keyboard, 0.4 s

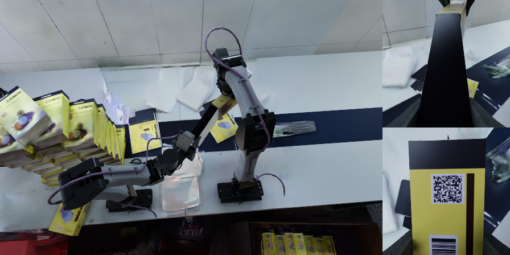R 181 719 547, 33 91 26, 66 -3 -75, 44. L 9 763 351, 58 15 80, 81 -6 -58, 37. Camera 968, -1 89 46, 100 1 0

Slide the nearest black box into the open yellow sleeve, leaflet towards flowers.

R> d4 r1 w1 x11 L> d4 r4 w6 k1 e1 j1 x12
